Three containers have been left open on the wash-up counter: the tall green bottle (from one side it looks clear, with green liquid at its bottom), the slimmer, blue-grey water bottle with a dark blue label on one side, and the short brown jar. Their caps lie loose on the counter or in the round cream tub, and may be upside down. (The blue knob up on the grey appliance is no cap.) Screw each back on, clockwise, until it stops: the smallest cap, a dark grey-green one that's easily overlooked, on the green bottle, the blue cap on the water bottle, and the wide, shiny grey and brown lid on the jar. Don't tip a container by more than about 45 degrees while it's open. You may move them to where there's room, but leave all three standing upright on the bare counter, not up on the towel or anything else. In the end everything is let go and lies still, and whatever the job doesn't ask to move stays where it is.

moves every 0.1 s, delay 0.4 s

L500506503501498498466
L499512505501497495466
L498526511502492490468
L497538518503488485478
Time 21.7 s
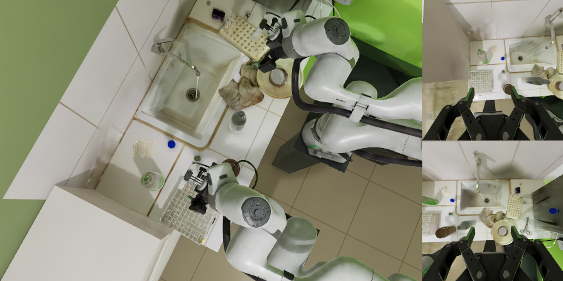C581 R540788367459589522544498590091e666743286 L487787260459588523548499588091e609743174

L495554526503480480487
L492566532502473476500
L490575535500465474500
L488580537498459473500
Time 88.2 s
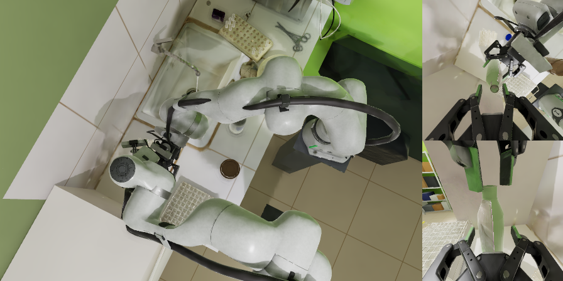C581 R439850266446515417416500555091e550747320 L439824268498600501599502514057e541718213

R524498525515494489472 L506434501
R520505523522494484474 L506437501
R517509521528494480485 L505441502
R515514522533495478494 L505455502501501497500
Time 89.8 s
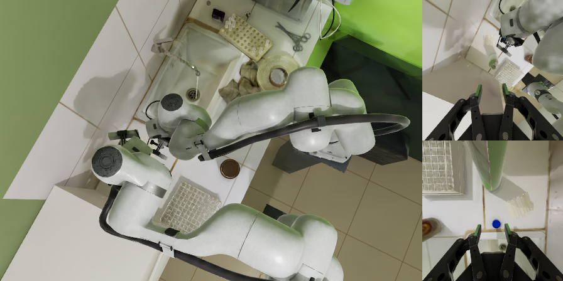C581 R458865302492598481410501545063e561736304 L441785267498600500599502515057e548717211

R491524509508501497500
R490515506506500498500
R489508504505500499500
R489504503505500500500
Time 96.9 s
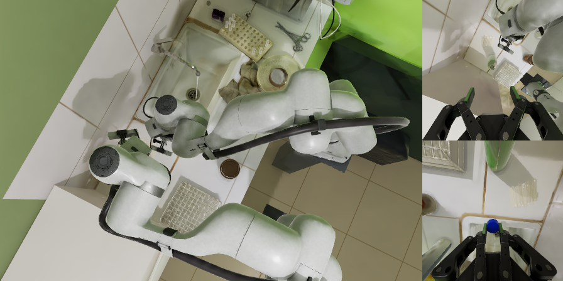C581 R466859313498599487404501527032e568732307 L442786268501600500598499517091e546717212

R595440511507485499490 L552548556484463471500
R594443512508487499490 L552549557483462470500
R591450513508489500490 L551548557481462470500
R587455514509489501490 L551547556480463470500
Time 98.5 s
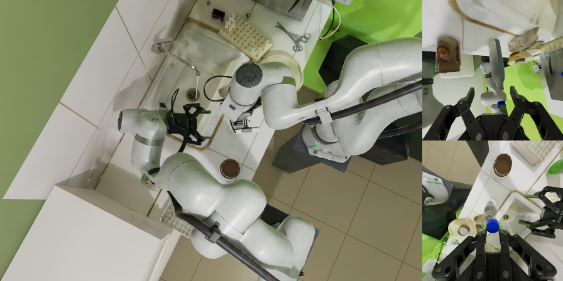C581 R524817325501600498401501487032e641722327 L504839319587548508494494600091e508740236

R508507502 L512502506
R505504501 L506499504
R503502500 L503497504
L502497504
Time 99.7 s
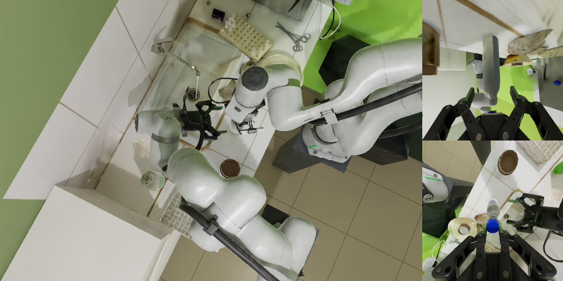C581 R527819326500600500401500485032e644723328 L514845324589544512486500599091e509742238

hold
hold
hold
hold
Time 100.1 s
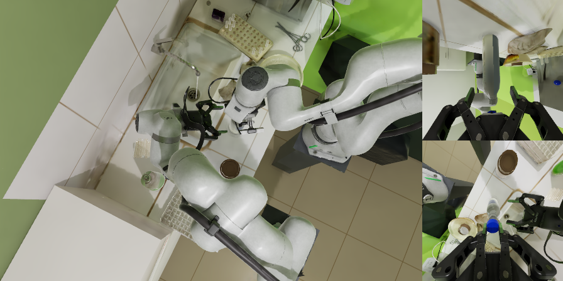C581 R527819326500600500401500485032e644723328 L514844324589544512486500599091e509741238

R498499500
R498498500
R499498500
hold
hold
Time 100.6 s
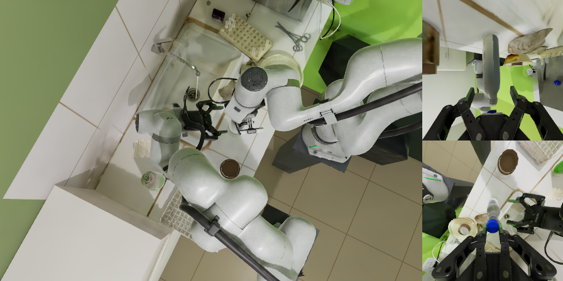C581 R527820326500600500401500485032e644723328 L514844324589544512486500599091e509741238

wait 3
L502501500
L505503501
L510505501
L514508502
L519510502
L522512502
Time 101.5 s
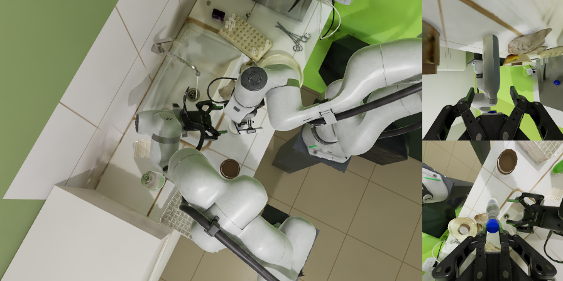C581 R527819326500600501401500485032e643723328 L515844324589544512486500599091e509741238

L523513502
L524513502
L522512502
L521511502
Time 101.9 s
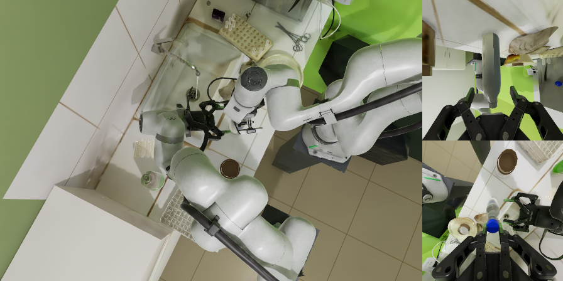C581 R527819326500600501401500485032e643723328 L519846324589543513485501599091e510741238

L517509502
L514507502
L510505501
L508504501
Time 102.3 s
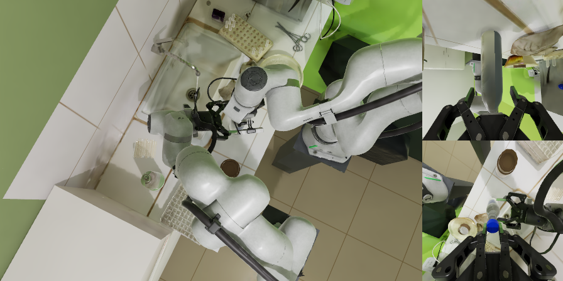C581 R527819326500600501401500485032e643723328 L526850325590543513485502599091e510741239

L505502500
L503501500
L502501500
hold
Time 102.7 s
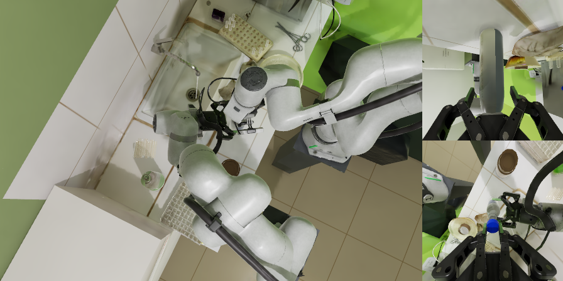C581 R527819326500600501401500485032e643723327 L529852325590543513485502599091e511741240

L502501500502501502460
L502500500502501501460
L501500500501500501460
L499501499500500501460
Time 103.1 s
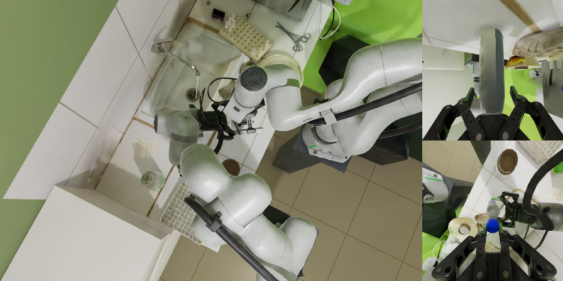C581 R527819326500600501401500485032e643723328 L529852325589543513485502599091e511741240

L498501499500500500460
L499501499500500500460
L499501499500500500460
L499501500500500500460
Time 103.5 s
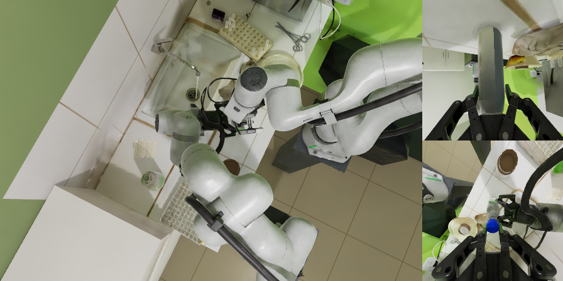C581 R527819326500600501401500485032e643723328 L530852326589544513486500599060e512740240

L500501500500500500460
hold
hold
hold
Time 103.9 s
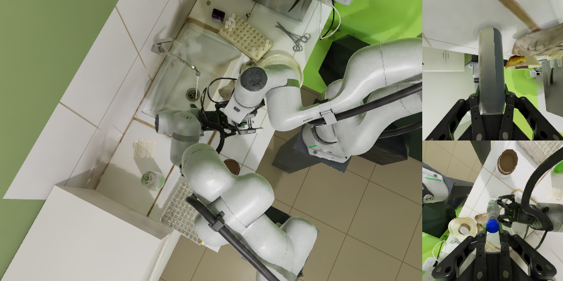C581 R527819326500600501401500485032e643723328 L530852326589544513486500599058e512740240

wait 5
R499502500
R499503501
R499507502
R499511502
R498515503
R498519504
R497521504
R497521503
R498521503
R498519503
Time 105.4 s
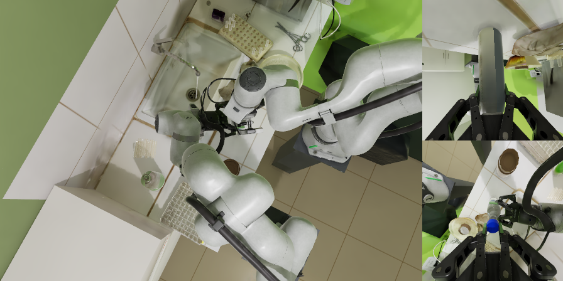C581 R527821326501600501401502485032e642723327 L530852326589544513486500599058e512740240

R498519503
R498518503
R498517503
R499516503
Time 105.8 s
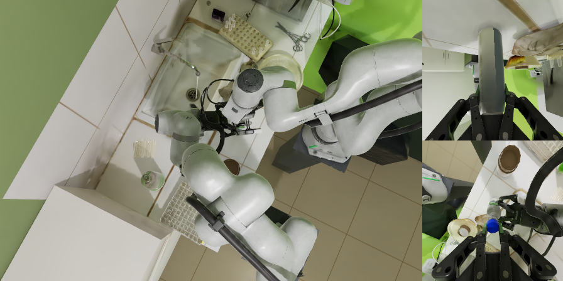C581 R527825326502600500401502486032e640722327 L530852326589544513486500599058e512740240

R499514503
R499512503
R500512503
R501512503
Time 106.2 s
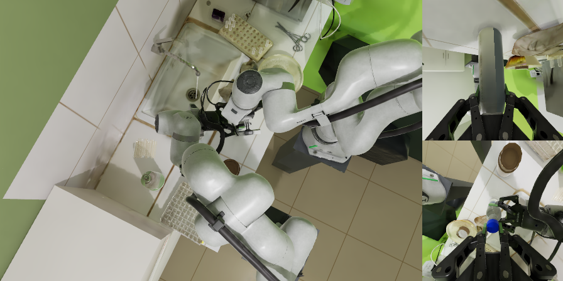C581 R527828326502600500401502486032e639721327 L530852326589544513486499599058e512740240

R501512503
R501511502
R501511502
R500510501
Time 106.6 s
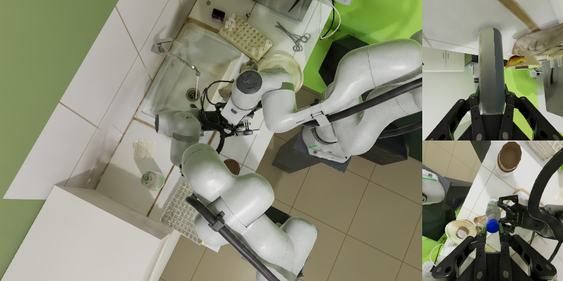C581 R526828326502600500401502486032e638721327 L530852325589544513486499599058e512740240

R499506500
R500503500
R500503501
R500503501
R500503501
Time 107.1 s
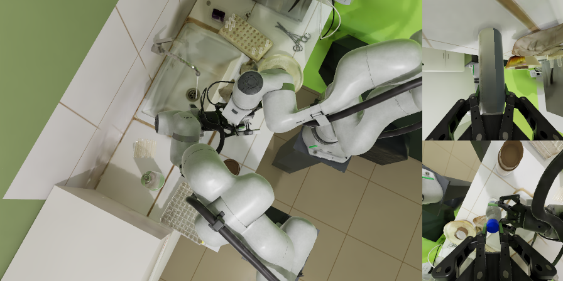C581 R526830327501600501401501486032e638721327 L530852325589544513486499599058e512740240

R500503501
R500503501
R500503501
R501503501
R501503501
R501503501
R501503501
R501504501500520500490
R501505501500540500490
R501505500500556500490
R500505500499564500490
R500505500499568500490
R499505500499569500490
R498505500500570500490
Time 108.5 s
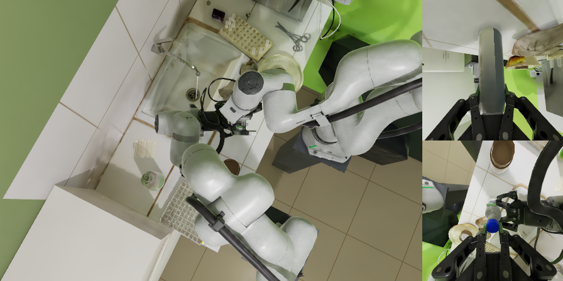C581 R526830327500600501401500513032e638721325 L530852325589544513486499599058e512740240

R497505500500570500490
R497504501500570500490
R496503501500570501490
R496503502500570501490
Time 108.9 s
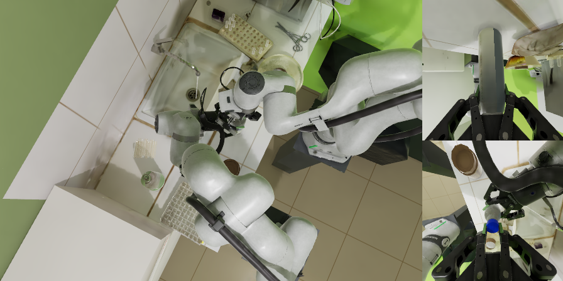C581 R527831326500600500431500572032e638720319 L530852325589544513485499599058e512740240

R496503503500570501490
R496503503500570500490
R496503504500570500490
R496503504500570500490
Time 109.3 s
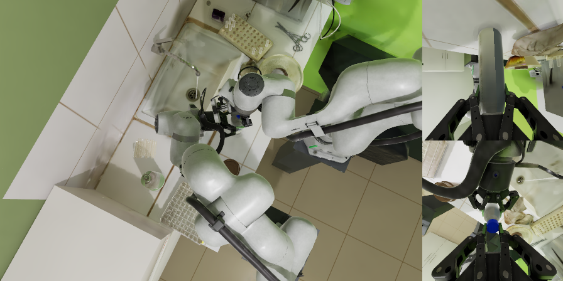C581 R527831326500600500493500600032e637720313 L530852326589544514485499599058e512740240

R496504505500570500490
R496502505500571500490
R497501505499572500490
R500500500500500500490
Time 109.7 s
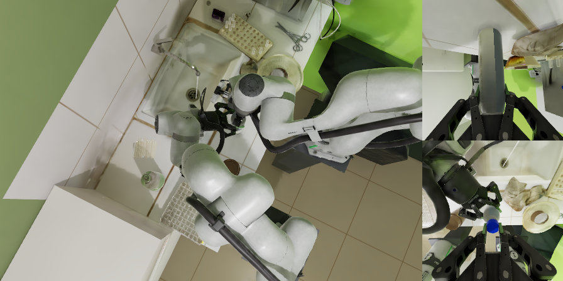C581 R527831325500600500558500581032e636720307 L530852326589544514485500599058e512740240

R500500500500500500490
R501499499500491500490
R501499499500493500490
R501499499500504500490
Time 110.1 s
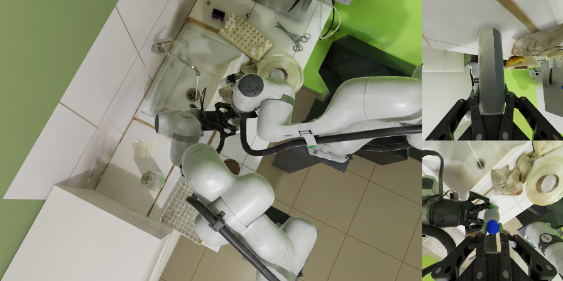C581 R526832326500600501593500536033e635720303 L530852326589544514485500599058e513740240

R501499499500513500490
R501499499500521500490
R501499499500526500490
R500500500500500500490
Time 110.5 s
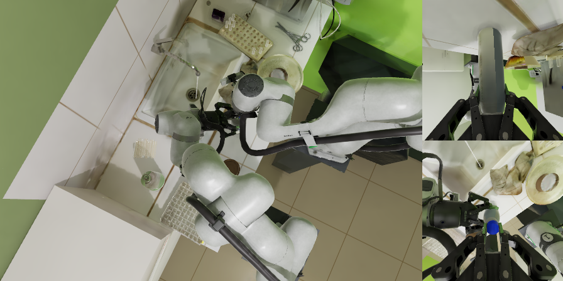C581 R526832326500600501591500542033e635720302 L530852326589544514485500599058e513740240

R500500500500500500490
hold
hold
hold
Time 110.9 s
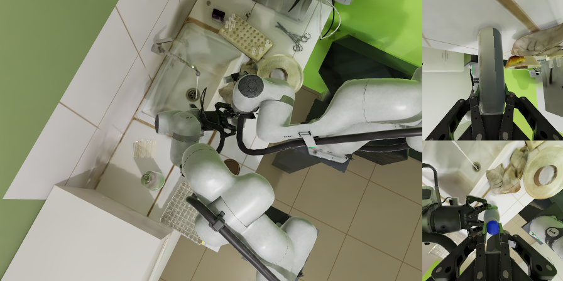C581 R526832326500600502596500529032e635720302 L530852326589544514485499599058e513740240

R500500500500501500531 L500500499499501500533
R500500500500501500531 L500500499499501500533
R500500500500501500531 L500500499499501500533
R500500499499501500524 L499500499500501500526
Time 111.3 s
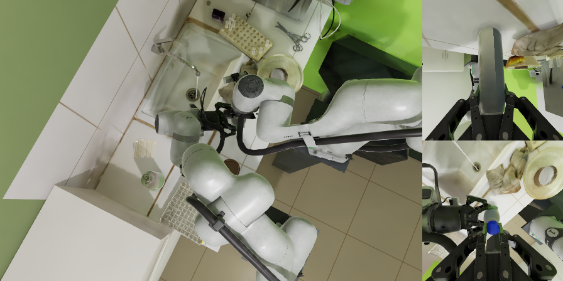C581 R526832326500600502595500531032e635720302 L530852326589544514485499599058e513740240

R500499498499500500514 L498499499500501500517
R500498498499500500505 L497498500500500500508
R500498498 L497498500
R500498499 L497498501
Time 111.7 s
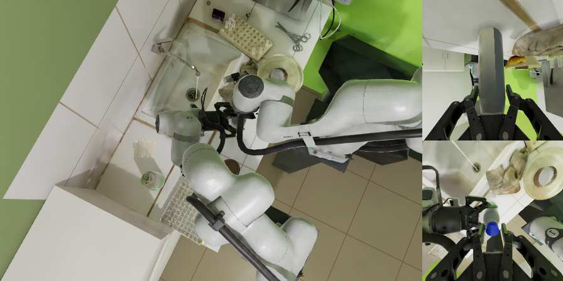C581 R526832326500600502595500530058e635720301 L531852326589544513486500599083e513740241

R500498499 L497498501
R500498500 L497498501
R500498500 L498498500
R500498500 L499498500
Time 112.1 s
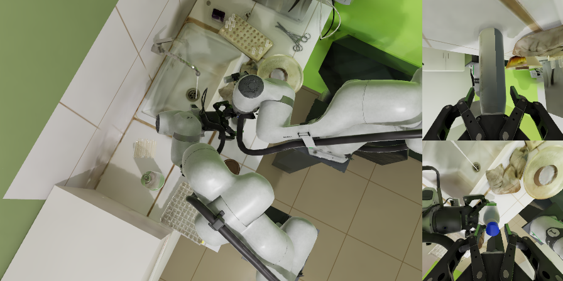C581 R526832326499600502595500530063e634720301 L531853325589544513486500599091e512740241

R500498500
R500498500
R500496500 L499498499
R500494500 L497497499
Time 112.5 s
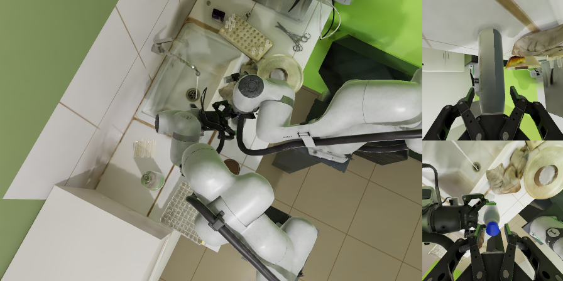C581 R526832326499600502595500530063e635720301 L530852326589544513486499599091e512740240

R501487500 L492494498
R502481500 L487491497
R505476504499499499500 L479486496
R508474509499498499500 L473482494
R516481519498496498528 L470476491499501503500
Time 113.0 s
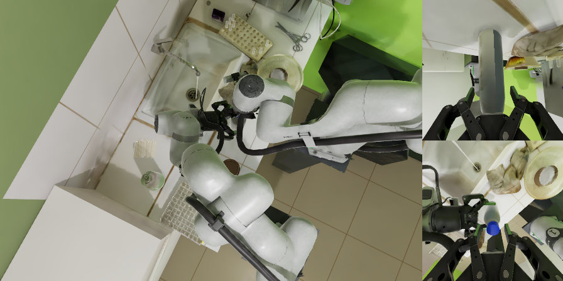C581 R526831326499600502595501530063e636721300 L529852326589544513485499599091e512740240

R523489527497494497528 L471472489498501506500
R532504538496491496526 L479464484498501514500
R540516547496489496517 L486457480497501520500
R548530554496486495507 L497451472496502528500
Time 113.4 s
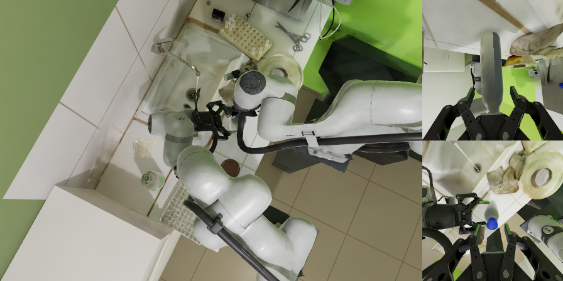C581 R527824327499600501595501532065e638722299 L522848324589544513486499599091e512739238

R554538556496483494500 L506450464496502535500
R557544555495481494500 L516454457496501542500
R556547554495480494500 L523459451497501546500
R553549553494479494500 L533467444497501550500
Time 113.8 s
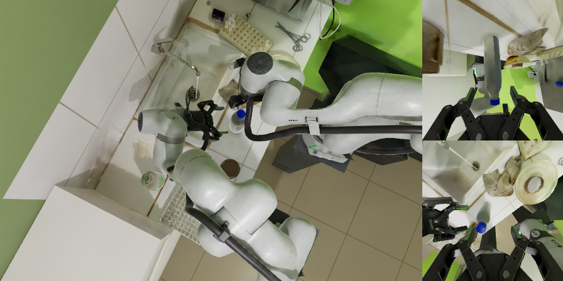C581 R536826339502600495591501541091e641723300 L514839321582557511488498599091e520732233

R550551553494479494500 L538474438498501552500
R545549551495481494500 L545482433499501553500
R542548549496482494500 L549488430500501554500
R535548541497485494500 L552495428501500555500
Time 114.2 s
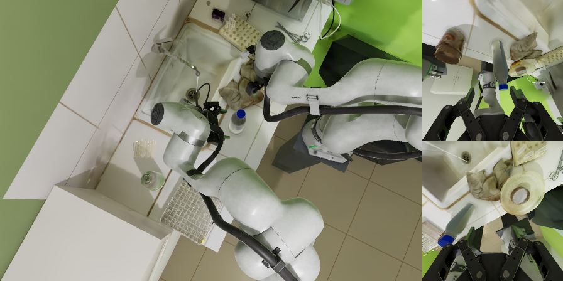C581 R553837354508599488582500558091e639721303 L516825312553585506493498600091e546721219

R529549536498487495500 L552498428502500557500
R520546527499490495500 L548502431505501559500
R515544522500493496500 L542503436508502560500
R509537516501495496500 L530508445510504560500
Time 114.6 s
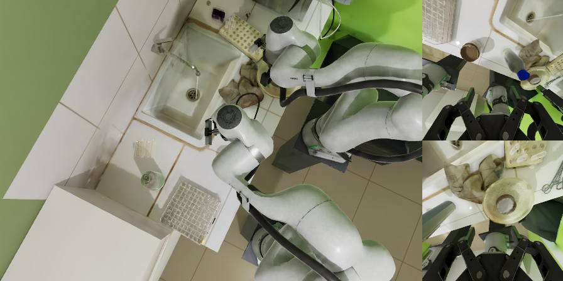C581 R566849367513598484571502571091e630718310 L533821296509600499500501600091e581723194

R506530513501496496500 L521514452511504558500
R504520510502497497500 L505524464511505553500
R503513509502498498500 L495532476509506549500
R502507508502498498500 L482541489508507543500
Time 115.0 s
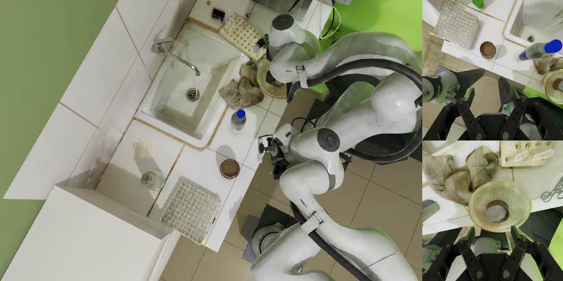C581 R570860372516597482566503575091e621717318 L554826278456590499505504600091e604746165

R501505507 L475548498507507538500e521550498
R501504506 L469553506507507532500e530550510
R502504506 L465557511506507527500
R502504505 L464556515506506523500
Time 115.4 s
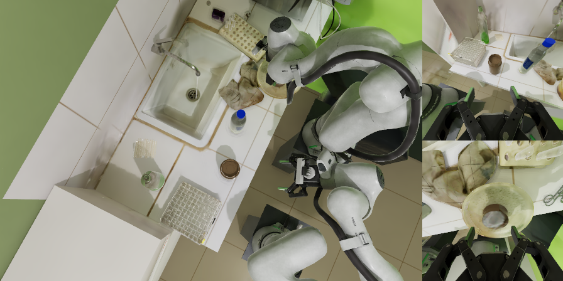C581 R571864373517597482565502576091e616717321 L556836268416554510512501599091e607770146

R500504503 L465556517506505520500
R499503501 L465548518506503515500
R498501500 L464542519506503512500
L464529519506502508500
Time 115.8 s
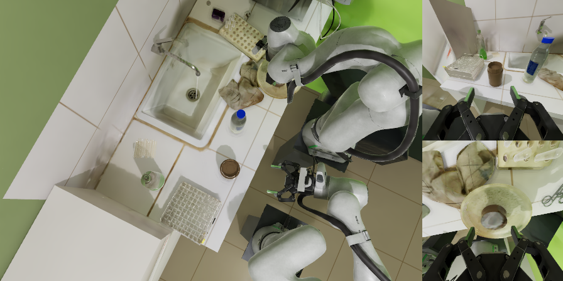C581 R572865374518597483565501576091e615717322 L547852268405523520521502598091e614783148

L466521518505502505500
L472512516505501502500e512529521
L478506513504501500500e511517519
L487504509504500498500
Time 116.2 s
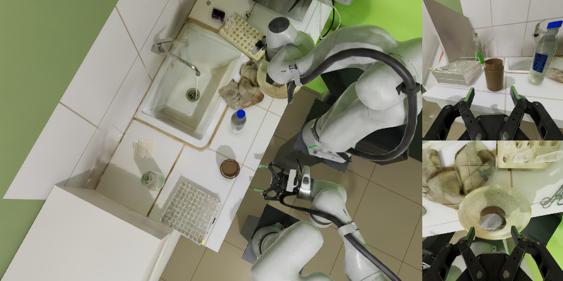C581 R571865374519597484563500577091e614717323 L536866271403508523524504597091e622798155

L493502506504500498500
L498501505503501499500
L500500504503502499500
L500500505503502499500
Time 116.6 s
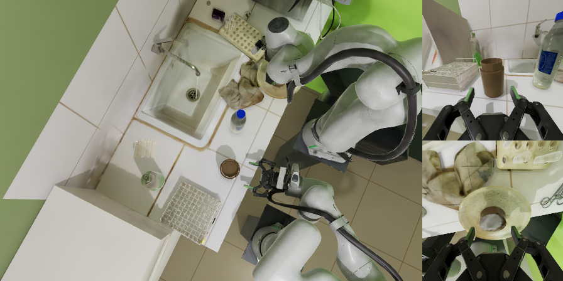C581 R571865375519597484564500577091e614717323 L529869274403505524524504597091e625805160

L500500504503502499500
L499499503503501499500
L499499502
L498498502
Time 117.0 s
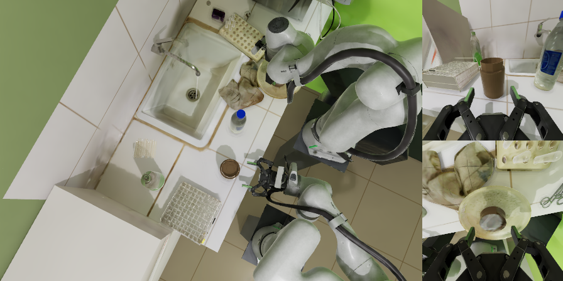C581 R571865375519597484564500577091e614717323 L528869275403505523524503597091e626806162

L498498501
L499499500
L499499500
hold
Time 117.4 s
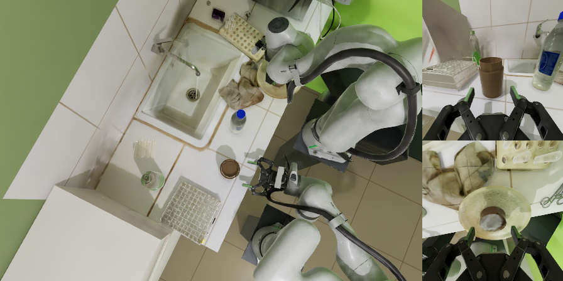C581 R571865375519597484564500577091e614717323 L529869275403505524525500597091e626806162

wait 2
R501500499
R502500499
R502500499
R502500498
R502500498
R501500499
hold
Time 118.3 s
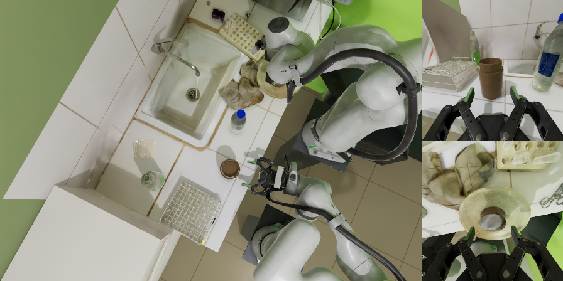C581 R571865375519597484564500577091e614717323 L528869276403505525525500597091e626806162

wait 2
R501501500
R502502500
R502504500
R502506500
R502509501
R501512501
R500514503
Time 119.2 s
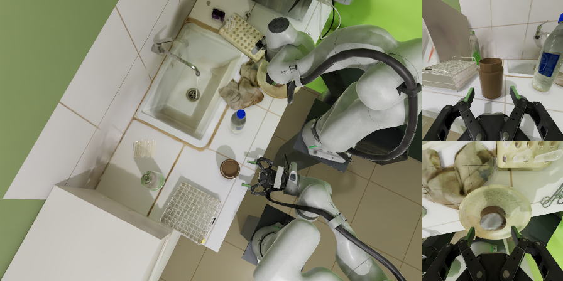C581 R571865374519597484564500577091e614717323 L528869276403505524524500597091e626806162

R499517504
R498518504
R498519504
R497518504
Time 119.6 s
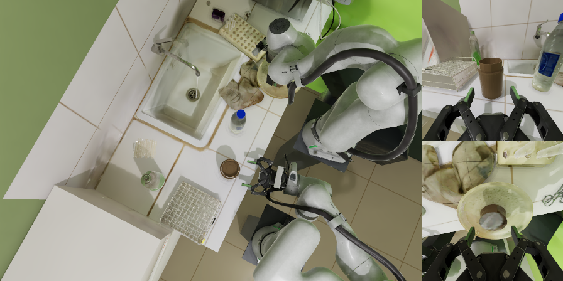C581 R572866373519597483564500576091e614717323 L528869276403505524524500597091e626806162

R497517504
R496514504
R496512503
R495510503
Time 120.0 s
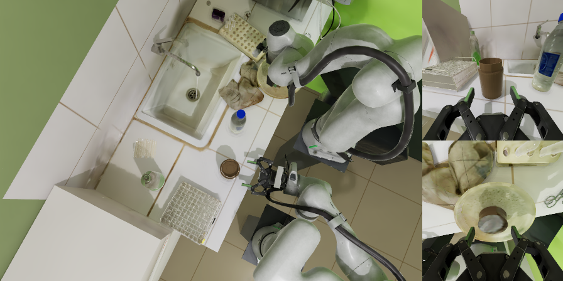C581 R573870373520597484564500576091e611717325 L528869276403505524524500597091e626806162

R495508503
R494507503
R494507503
R494507503
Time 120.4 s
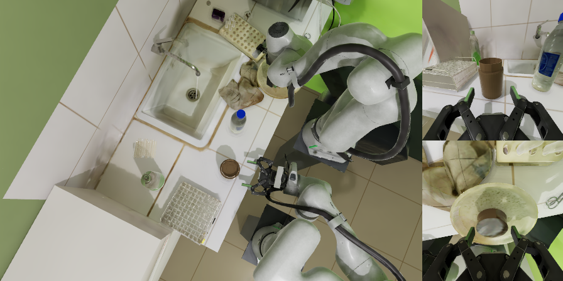C581 R573871373520597484564499577091e609717327 L528869276403505524524500597091e626806162

R495506502
R496505501
R497503501
R498500502500500501460
